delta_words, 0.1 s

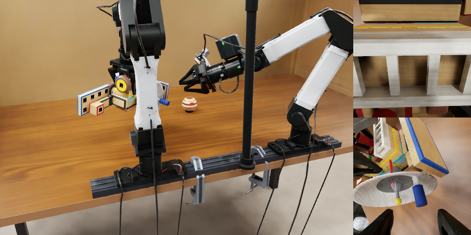R 27 321 1002, -90 40 15, 41 72 56, 41. L -167 326 986, -13 99 4, 87 13 -48, 63. Camera 517, 0 40 92, 100 1 0

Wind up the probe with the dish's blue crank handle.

R right 1 down 38 away 7 ccw 1 tipright 4 close 1 L left 20 down 2 away 9 ccw 11 tipright 1 close 40
